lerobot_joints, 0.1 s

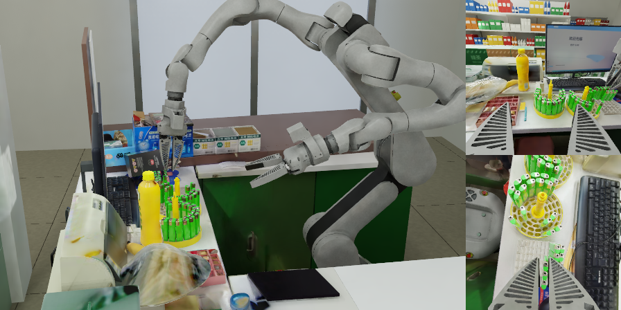R joints 68 -13 -149 -82 69 -14 37, 585 -80 121, 12 17 -98, 98 16 15, 17. L joints 128 -3 -8 -164 -5 17 -6, 340 249 210, 93 -2 -36, -2 -100 1, 118. Camera 567 1780 839, -10 -93 -34, -99 11 0
{"right_j1.pos": 67.9, "right_j2.pos": -13.2, "right_j3.pos": -149.2, "right_j4.pos": -82.3, "right_j5.pos": 68.6, "right_j6.pos": -13.7, "right_j7.pos": 36.9, "right_grip.pos": 14, "left_j1.pos": 128.2, "left_j2.pos": -3.5, "left_j3.pos": -7.8, "left_j4.pos": -164.0, "left_j5.pos": -5.3, "left_j6.pos": 17.2, "left_j7.pos": -6.4, "left_grip.pos": 99}

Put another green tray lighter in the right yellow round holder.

{"right_j1.pos": 67.6, "right_j2.pos": -14.3, "right_j3.pos": -149.4, "right_j4.pos": -83.2, "right_j5.pos": 70.1, "right_j6.pos": -15.4, "right_j7.pos": 34.6, "right_grip.pos": 15, "left_j1.pos": 128.2, "left_j2.pos": -3.5, "left_j3.pos": -7.8, "left_j4.pos": -164.0, "left_j5.pos": -5.3, "left_j6.pos": 17.2, "left_j7.pos": -6.4, "left_grip.pos": 99}
